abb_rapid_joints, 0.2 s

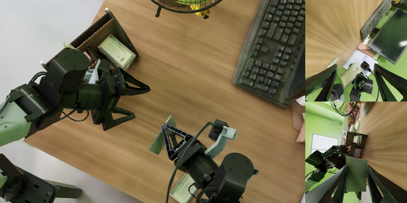R joints 7 65 18 18 -51 51, 259 -67 148, 45 84 -30, 10 -38 -92, 47. L joints -17 72 34 0 38 -94, 286 34 150, 41 -77 -49, 64 -14 76, 83. Camera 109 -93 947, 24 11 -97, 43 -90 0
T_ROB_R: MoveAbsJ [7.3,64.9,18.3,17.9,-51.1,51.4], vmax, fine, tool0;
T_ROB_R: g_MoveTo 46.8;
T_ROB_L: MoveAbsJ [-16.9,72.3,34.0,0.0,37.9,-93.8], vmax, fine, tool0;
T_ROB_L: g_MoveTo 83.3;

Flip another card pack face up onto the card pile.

T_ROB_R: MoveAbsJ [0.8,69.7,16.3,47.7,-60.5,82.2], vmax, fine, tool0;
T_ROB_R: g_MoveTo 41.8;
T_ROB_L: MoveAbsJ [-16.4,76.0,25.7,36.5,55.5,-91.0], vmax, fine, tool0;
T_ROB_L: g_MoveTo 84.1;
